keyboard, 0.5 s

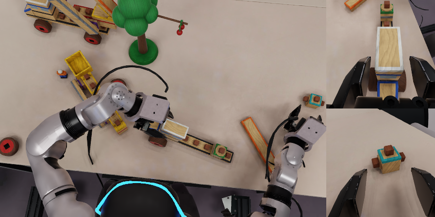R 406 875 230, 51 25 82, 85 1 -53, 53. L 10 782 173, 69 68 -25, -35 1 -94, 48. Camera 917, 0 96 27, 100 0 0

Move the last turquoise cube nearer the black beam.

R> s1
